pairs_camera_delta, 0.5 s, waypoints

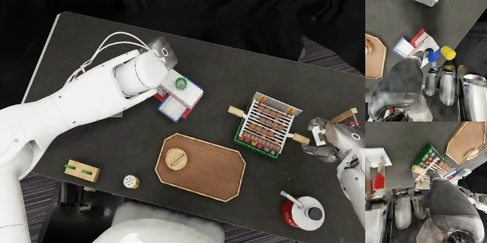R 363 47 852, -31 11 95, -43 87 -24, 42, tips -45 -75 202, -41 -125 201, -17 -80 100, 3 -81 93, 21 -87 83. L -69 -161 891, -27 2 96, 60 -78 18, 21, tips -33 88 196, -33 119 197, -12 80 100, 7 81 93, 26 87 83. Camera 972, 0 -26 -96

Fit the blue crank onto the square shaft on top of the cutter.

R: position x=+0 y=+0 z=+0 rotation rx=+0.0 ry=-0.1 rz=-0.1 grip=+2 thumb thumb_x=+0 thumb_y=-1 thumb_z=+0 index index_x=+0 index_y=+0 index_z=+0 | L: position x=+0 y=+2 z=+8 rotation rx=+0.0 ry=+0.0 rz=+0.1 grip=-21 thumb thumb_x=+0 thumb_y=+0 thumb_z=+0 index index_x=+0 index_y=+0 index_z=+0 ring ring_x=+0 ring_y=+0 ring_z=+0
